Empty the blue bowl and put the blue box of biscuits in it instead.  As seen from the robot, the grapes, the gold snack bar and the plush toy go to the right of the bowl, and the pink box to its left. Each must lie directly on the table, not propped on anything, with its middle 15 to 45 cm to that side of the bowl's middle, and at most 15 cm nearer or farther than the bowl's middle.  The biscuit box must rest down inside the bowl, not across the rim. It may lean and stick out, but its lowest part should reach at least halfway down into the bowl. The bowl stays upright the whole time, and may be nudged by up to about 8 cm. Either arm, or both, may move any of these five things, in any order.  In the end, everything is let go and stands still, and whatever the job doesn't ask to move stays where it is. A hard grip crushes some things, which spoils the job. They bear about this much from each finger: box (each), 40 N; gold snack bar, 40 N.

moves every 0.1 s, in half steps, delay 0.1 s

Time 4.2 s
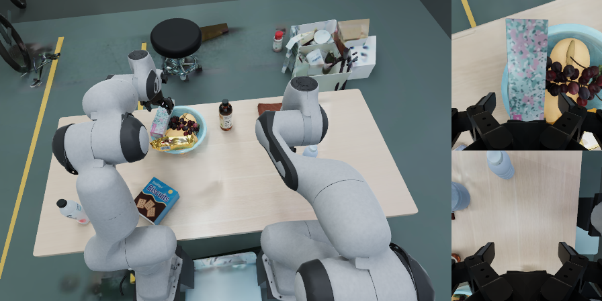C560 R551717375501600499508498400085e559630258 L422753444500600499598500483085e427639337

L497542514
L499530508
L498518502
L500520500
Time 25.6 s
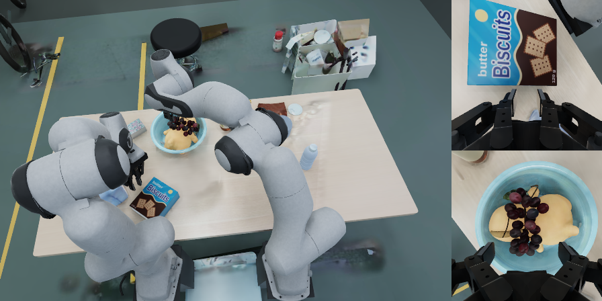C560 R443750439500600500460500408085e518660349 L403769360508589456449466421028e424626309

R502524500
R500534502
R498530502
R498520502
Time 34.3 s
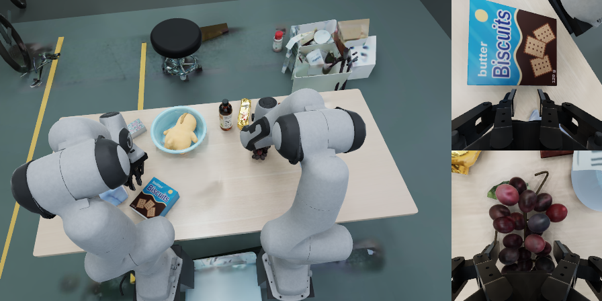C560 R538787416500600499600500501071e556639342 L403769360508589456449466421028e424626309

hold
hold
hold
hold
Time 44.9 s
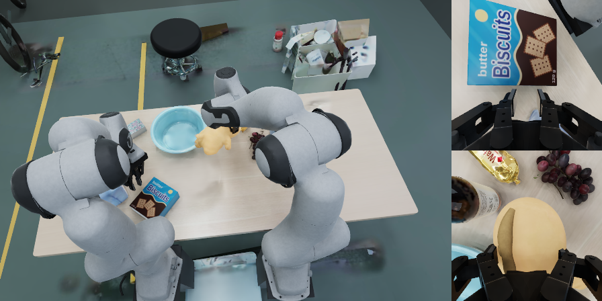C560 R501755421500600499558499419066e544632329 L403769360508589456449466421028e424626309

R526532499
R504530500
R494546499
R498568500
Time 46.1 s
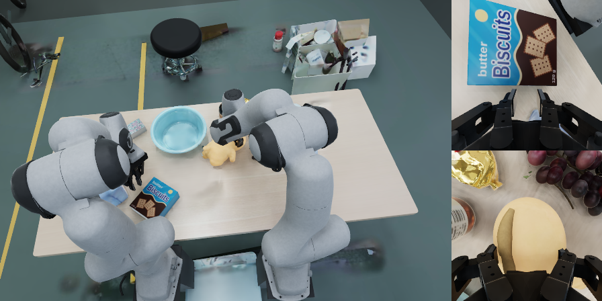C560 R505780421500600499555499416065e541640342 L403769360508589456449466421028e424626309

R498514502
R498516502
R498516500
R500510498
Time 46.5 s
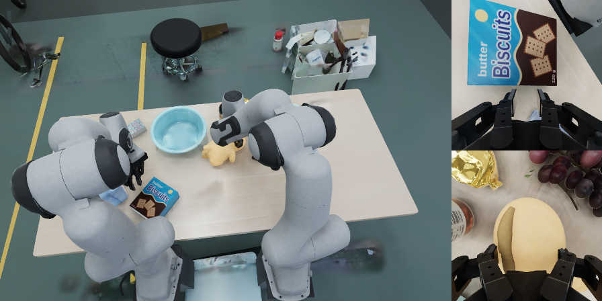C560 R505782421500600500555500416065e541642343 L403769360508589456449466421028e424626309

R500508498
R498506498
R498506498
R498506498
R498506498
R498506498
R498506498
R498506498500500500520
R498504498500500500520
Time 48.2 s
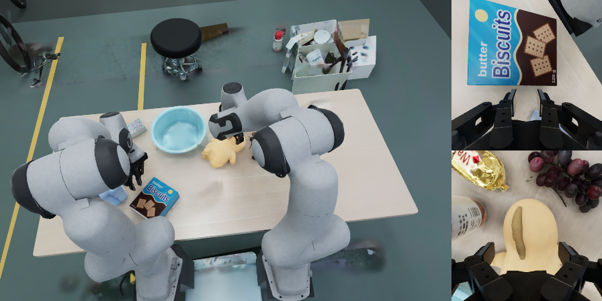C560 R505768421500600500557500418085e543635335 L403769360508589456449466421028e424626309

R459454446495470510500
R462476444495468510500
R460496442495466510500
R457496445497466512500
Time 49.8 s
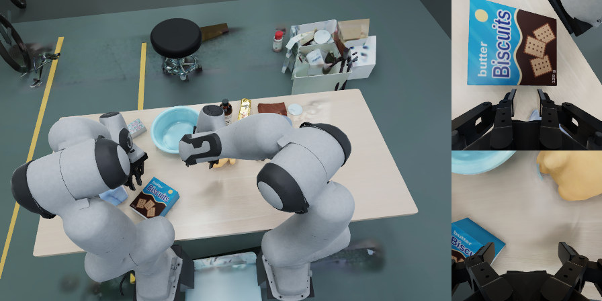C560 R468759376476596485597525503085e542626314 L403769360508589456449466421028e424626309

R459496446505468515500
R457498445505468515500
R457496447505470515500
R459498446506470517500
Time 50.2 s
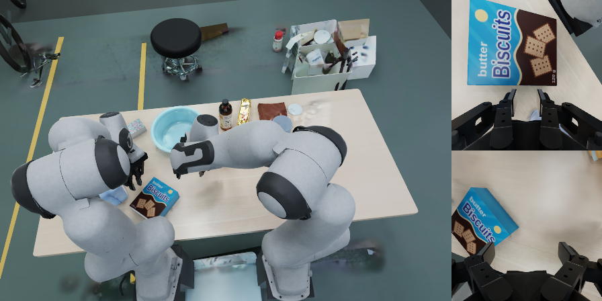C560 R459759364471594481590534528085e540626312 L403769360508589456449466421028e424626309

R457496445506470517500
R459498446506470517500
R457496447506468517500
R457498447508470517500
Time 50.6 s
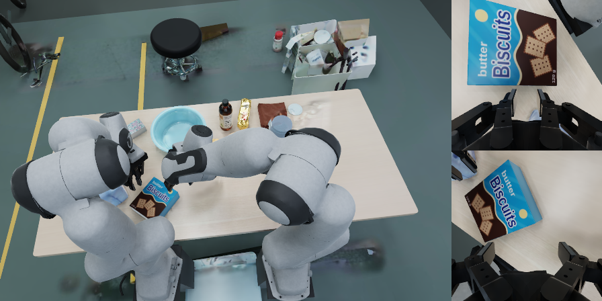C560 R450759353465591478576542550085e539626310 L403769360508589456449466421028e424626309

R461502452509474515500
R466504458507478515500
R475504469505482513500
R482510480503488508500
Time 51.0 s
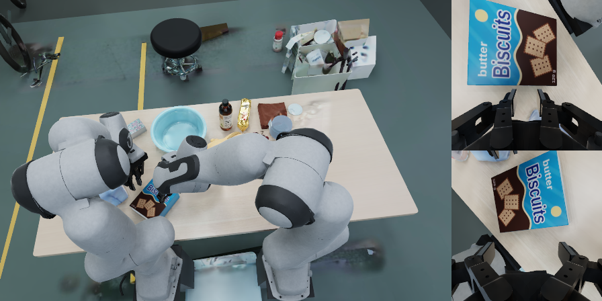C560 R442759343460588475560546565085e536627309 L403769360508589456449466421028e424626309

R486514484503492506500
R487516487502492504500
R491512491502494504500
R490508495
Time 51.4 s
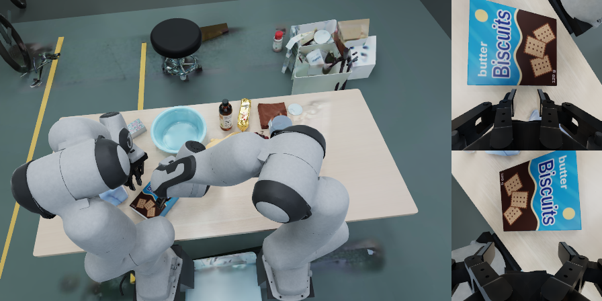C560 R440762340458587474555547570085e535628312 L403769360508589456449466421028e424626309

R491508493502496504500
R491508491502494504500
R491508491
R494506495502498502500
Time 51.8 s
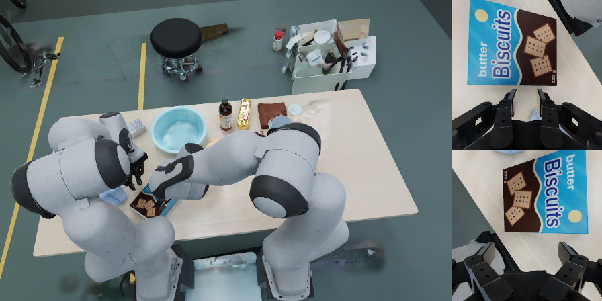C560 R439764338458587474551547572085e533629315 L403769360508589456449466421028e424626309

R496502498
hold
hold
hold
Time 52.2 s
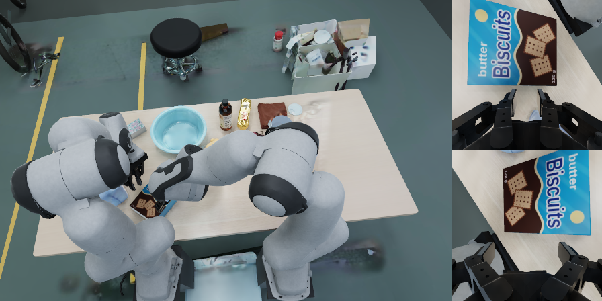C560 R438765338457587474550547573085e533629316 L403769360508589456449466421028e424626310

R500504498500498500460 L500506500
R500510498500498500460 L500512502
R502516498500498500460 L500518502
R500516500500500500460 L500518504
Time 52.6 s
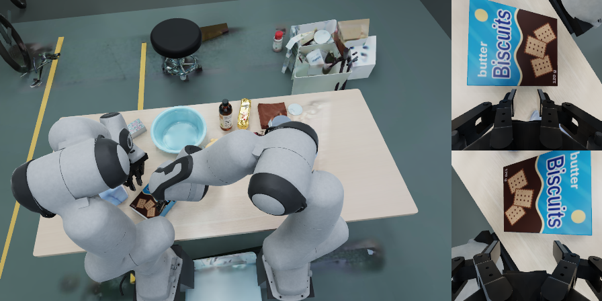C560 R438766337457587473550547573066e532630316 L404770360508589456449466421028e424626310

R500514498500500500467 L498516504500502500500
R500510498500498502476 L498512504
R500510500500498500486 L498512502
R500512502 L498512502
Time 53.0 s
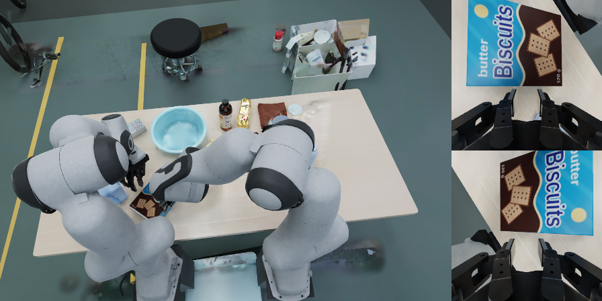C560 R439769337457586473549547573032e531631319 L404772361508589456448466422028e423627312

R498514502 L498512502
R500516500 L498514502
R498516500 L498514502
R498516500 L498514502
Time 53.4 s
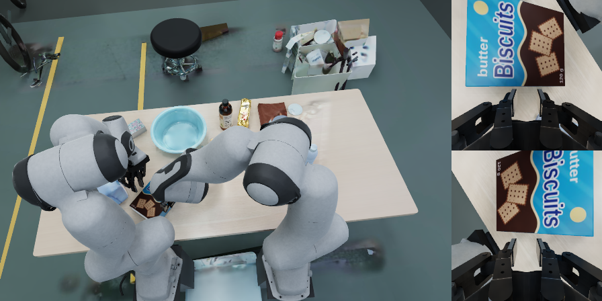C560 R439772337458586473549547573027e530632322 L404775361508589456448466422028e422627314

R498516502 L498514502
R500508502 L498508502
R500508502 L498508502
R498512500 L498510502
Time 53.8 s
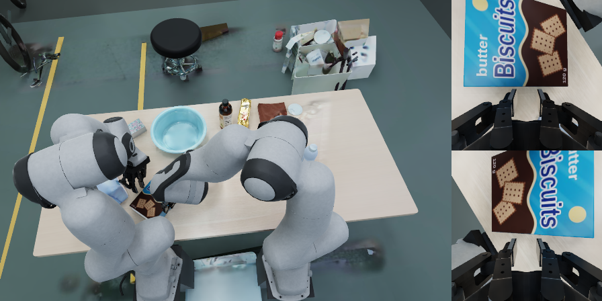C560 R439774337458587473549547573027e529634325 L404776360508589456448466422028e421628316

R500516500 L498514502
R498516500 L498516502
R498514502 L498514504
R498514500 L498512504
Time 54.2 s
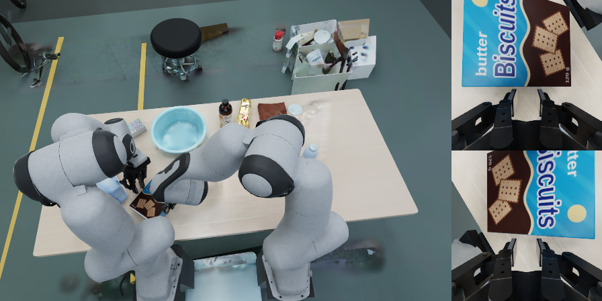C560 R439777337458587473549547573027e528636327 L404779360508589456448466422028e420629317

R500514500 L500512502
R498514500 L500512502
R498514500 L498514502
R498516500 L498514502
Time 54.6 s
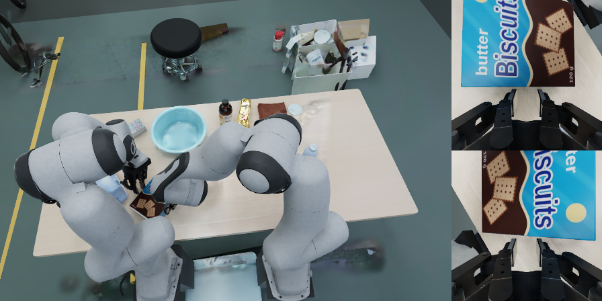C560 R439780337458587473549547573027e527638330 L404781361508589456448466422028e419630319

R498514502 L498514502
R498514502 L500514502
R498514500 L498514502
R500514500 L498512502
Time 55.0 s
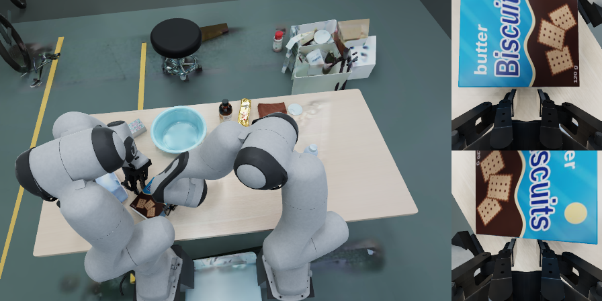C560 R439783337458587473549547573027e526640332 L404783360508589456448466422028e418631321

R498508500 L498508502
L500504502
hold
hold
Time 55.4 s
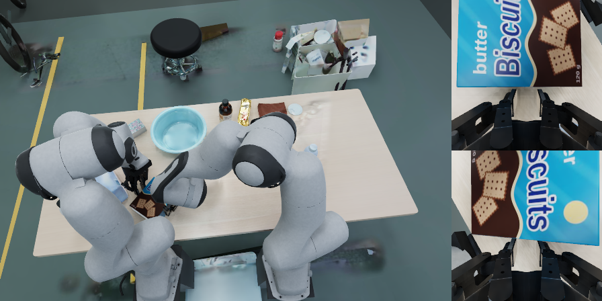C560 R438784337458587473549547573027e525641334 L404784360508589456448466422028e418631322

hold
R493500505 L504502498
R487500509 L513502493
R485502513 L517500490
R485502511 L517498488
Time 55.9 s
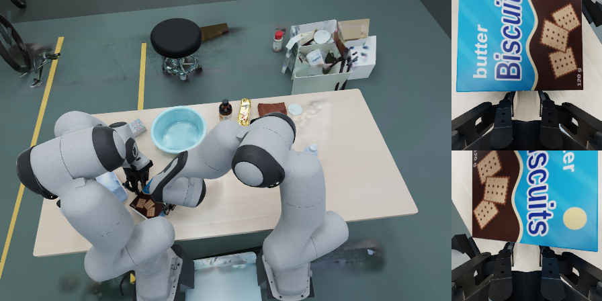C560 R437784338457586473549547574027e525641334 L404784360508589455448465422028e418631322

R483500512 L520498486
R480500514 L524500484
R480492514 L522494484
R482486514 L522488484
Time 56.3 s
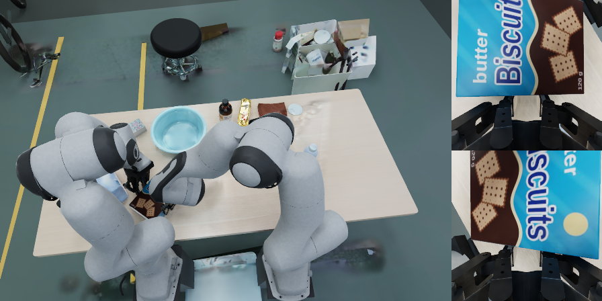C560 R436785338459587472549547574028e524641333 L405784360507590457448467421028e419630320

R482470514 L522474482
R484454514 L522464482
R484436514 L522450480
R484430514 L522442480
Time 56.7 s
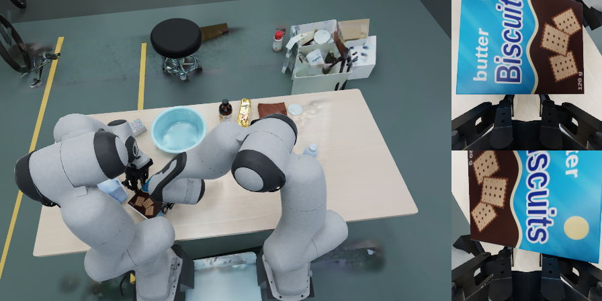C560 R436781338459587472549547573028e525639331 L405779360506590458448467421028e421628317

R484422514 L522436480
R486418515 L522432482494500495500
R486420515 L524434482494500495500
R486424515 L522436482494498495500
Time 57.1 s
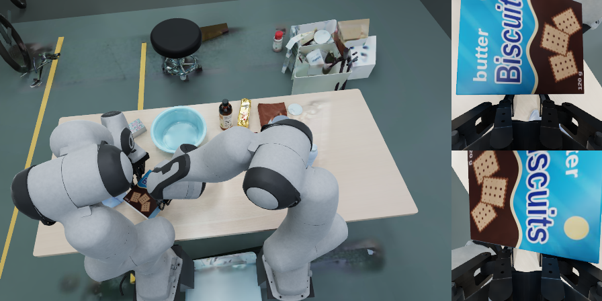C560 R436766338459587472549547574028e531631318 L405764360506590458448467422028e427624305

R486454515 L522466480494498497500
R486478515 L524492482494498495500
R486494517 L524510482494498495500
R486492517504504504500 L522506484
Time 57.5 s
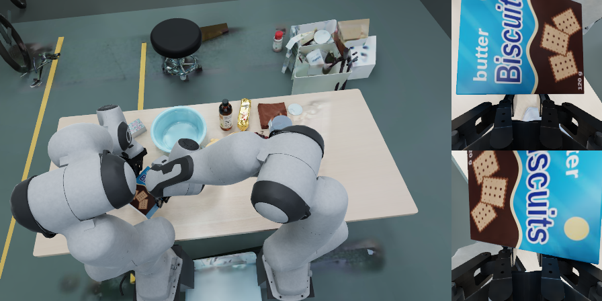C560 R436759338459587471549547574028e534628312 L405757360506590457448466422028e430623299

R484488516504504504500 L520502484
R484488516504504504500 L520502484
R484488516 L520502484
R484488516 L520502484
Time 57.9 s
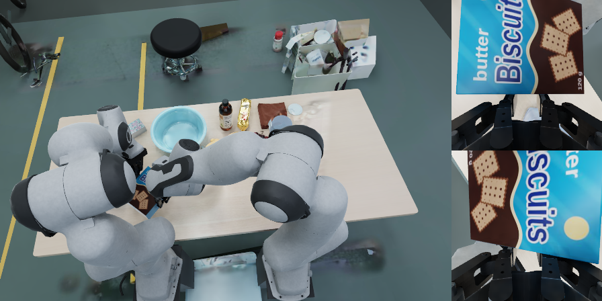C560 R436760338459587472549547573028e534628313 L405758360506590457448466422028e430623300

R490486541504504502500 L525500507498498496500
R495482566506504501500 L531498531501498494500
R501480585508502499500 L537496552501500492500
R501482585508502499500 L537498552499500492500
R496486574506502499500 L534496542499498494500
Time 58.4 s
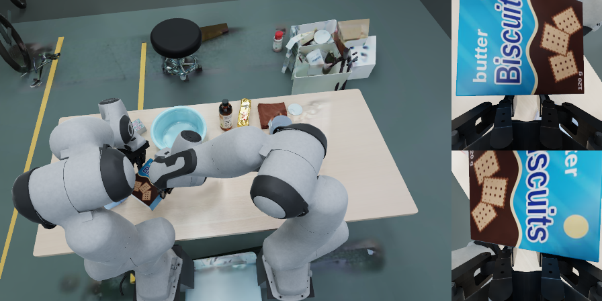C560 R438758349460588474550544575028e535628314 L408757370508592461447471420028e428624304

R496486574506502499500 L536494542499498494500
R500484578508502499500 L537494548499498492500
R500484578508504501500 L538496546499500492500
R498484576506502499500 L536498546499500492500
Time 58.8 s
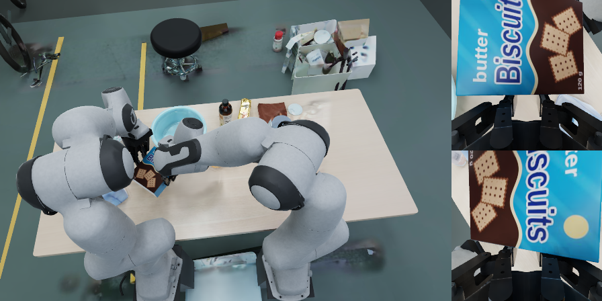C560 R441757362463590478551540576028e536629318 L411756383510593464447475419028e426626311

R498486578508502499500 L537496548499498494500
R498486576508502499500 L538496546499498494500
R500488576508502499500 L538498546499500492500
R500488578508502499500 L537498548499500492500
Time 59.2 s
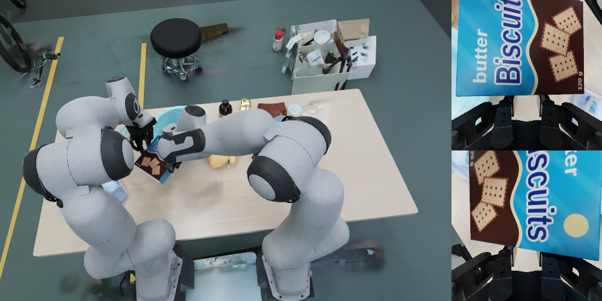C560 R445756375465592481551536578028e536631323 L414755397512594468446479418028e424629319

R498488576508502499500 L535498548499500492500
R500492576506502499500 L539500546499500492500
R498492578508502499500 L537500548501500492500
R498492576508502501500 L536498546501500492500
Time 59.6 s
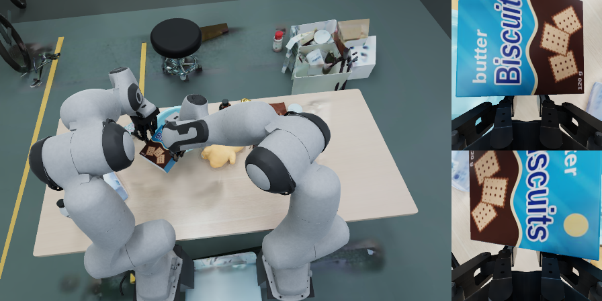C560 R448756389467593484552532579028e536633328 L417755410515595471446483418028e422633326

R500492576508502499500 L538500546499500492500
R500492578508502499500 L539500548499500492500
R498494576508502499500 L537500548499500494500
R498496576508502499500 L538502546499500494500
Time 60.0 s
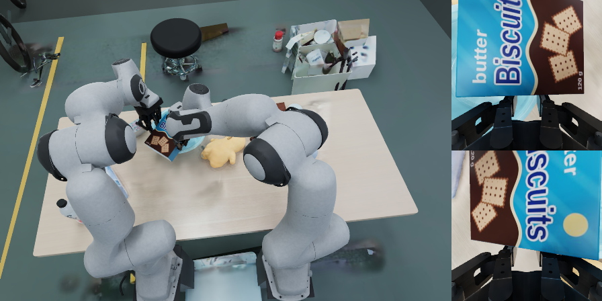C560 R450756401469594488553528580028e536636332 L420755422517595475445488417028e420637333

R498494574508502499500 L536502546499500492500
R497492572508502499500 L536500544499500492500
R493492548506502501500 L532500519497500494500
R490494539506502501500 L529498511496502496500
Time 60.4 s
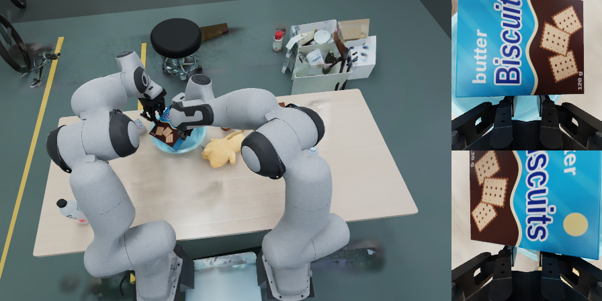C560 R454757415472595491553524581028e535640338 L423756436520596478445492417028e419644341

R490494539506502501500 L529498511497502494500
R491494545506502501500 L530498517497500494500
R490494537 L529500509497500494500
R489492531 L528498503496500496500
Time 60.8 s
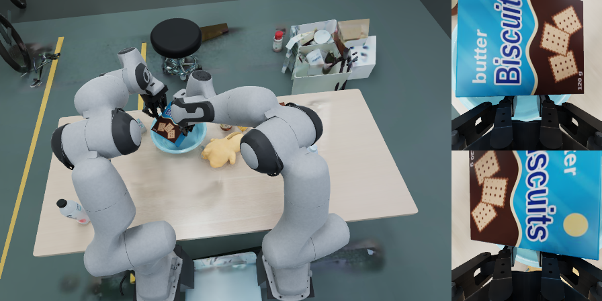C560 R455757420473596492554522581028e535642341 L424756441520596479445494417028e419647344

R489492527506502501500 L528498499496502496500
R489492527506502501500 L528500499495502493500
R487492527506502503500 L526500499495500493500
R487492529506502503500 L524498500497500494500
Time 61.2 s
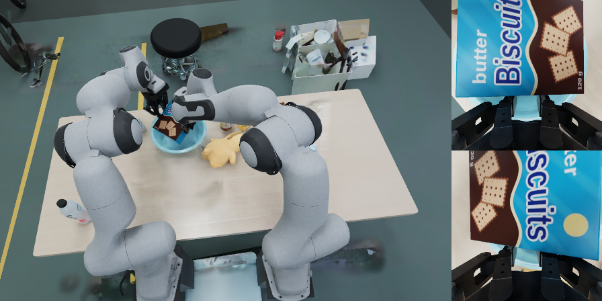C560 R456757423473596493554521582028e535643342 L425756444521596480445495417028e419649346

R487494525 L526496497496500496500
R486494519 L525498491494502495500
R484492514 L524498486494502495500
R484492514 L524498486494500495500
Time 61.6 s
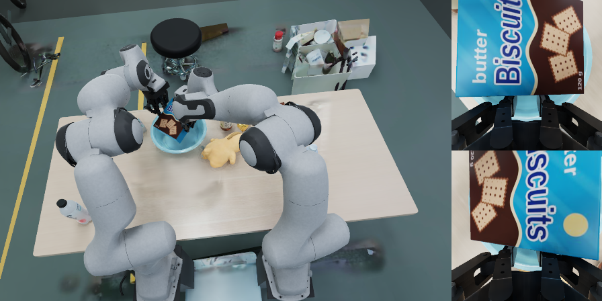C560 R456757425473596494554520582028e535643343 L425756446521596481445495417028e419650347

R484492514 L524498486494500495500
R485492513 L524498484494500495500
R485492513 L524498484496502496500
R485492513 L524496484496502496500
R485492513 L524498484496500496500
R485492513 L524498484494500495500
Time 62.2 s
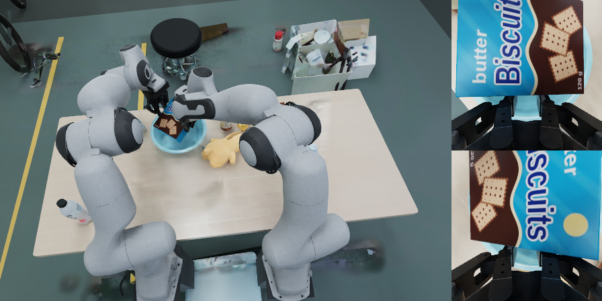C560 R456757425473596494554520582028e535644343 L425756446521596481445495417028e419650347

R485492513 L524498484494500495500
R485508513 L524514484494500495500
R485526513 L524532484494502495500
R484548514 L524554486496502496500
R482556514 L522560486
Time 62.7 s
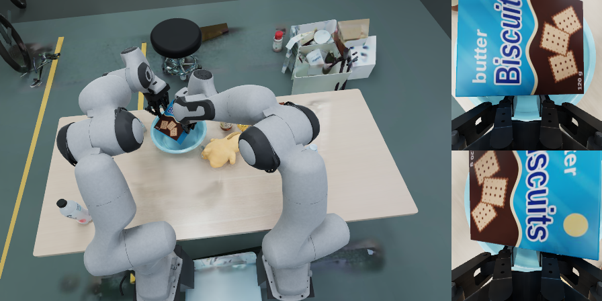C560 R456762425474596493554520582028e534645345 L426761446521596480445495417028e418652349

R484550514 L522556486
R484542514 L522550486494500495500
R484530516 L524538486494500495500
R484524516 L521532488
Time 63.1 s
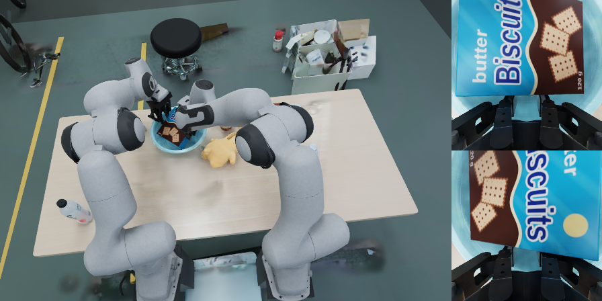C560 R456774425473596493554520582028e532650349 L425773446522596480445495417028e418656352

R482514516 L521520488
R484508514 L524514486
R484500514 L524508486
R484502514 L524508486
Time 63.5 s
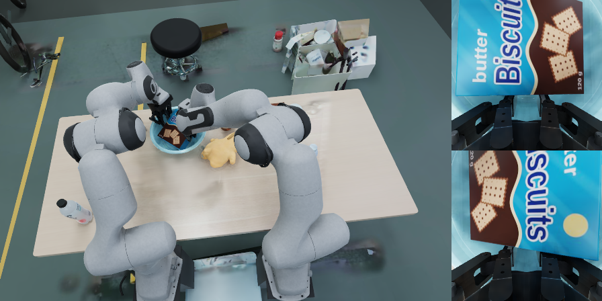C560 R456778425473596494554520582028e532653351 L425777446522596480445495417028e417658353

R489502511 L519508488
R493500509 L515508491
R498500504 L509508495
R504498500 L504508498
R504496498 L502502500
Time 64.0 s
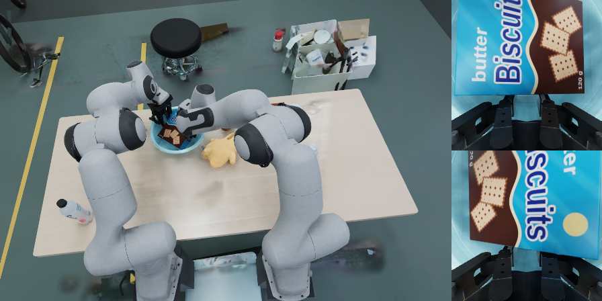C560 R456778425473596495554520582028e532652351 L425778446522595479445494417028e417659354

R506492499 L502494500
R504478498 L500476502
R504464496 L498464502
R507440493 L496440502
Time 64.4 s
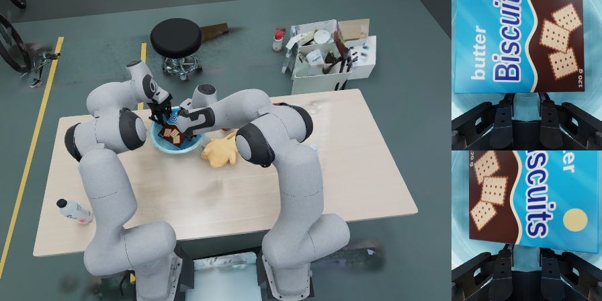C560 R457776425472596496554519582028e533650349 L425776447523595478445494417028e417659354

R511426491 L494426503
R511454491 L496450502
R507490495 L500486498
R500512498 L504510498
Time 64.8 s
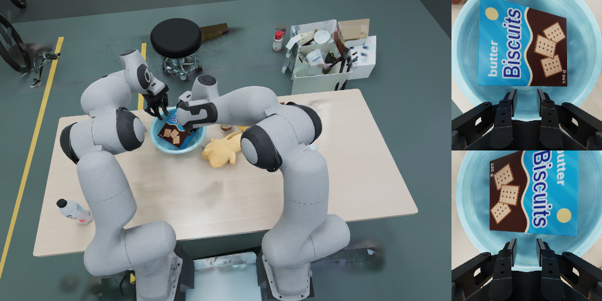C560 R459764424472596496554519582028e536644344 L424764447523595478445494417028e417655351

R500504500 L502504502
R500494500 L500494502
L502496498
L502498498
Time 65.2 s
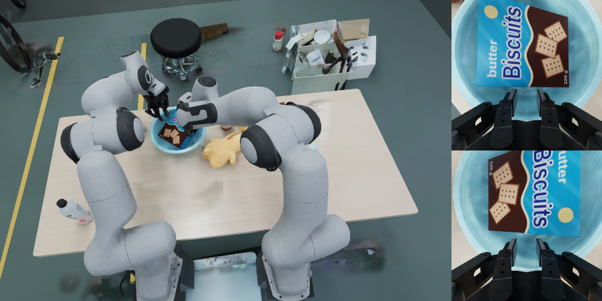C560 R458765424472596496554519582028e535645345 L424766447523595478445494417028e417656352

hold
hold
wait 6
R506470497500500500540 L494470503500500500540
R511440493500500500540 L489440507500500500540
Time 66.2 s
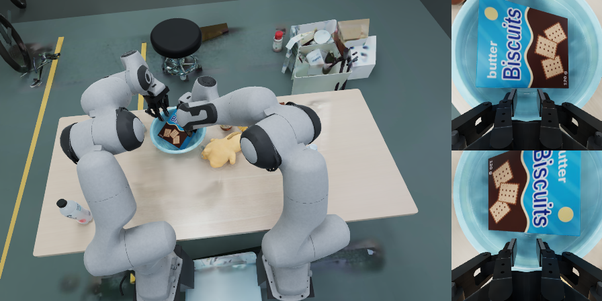C560 R459765424472596496554519582029e536644344 L424765447523595478445495417030e417655351

R517410488500500500540 L483410510500500500540
R520408482498500500540 L480406514500500500540
R524416480498500502536 L478416516500500500534
R524420482498500502526 L474420517498500500524
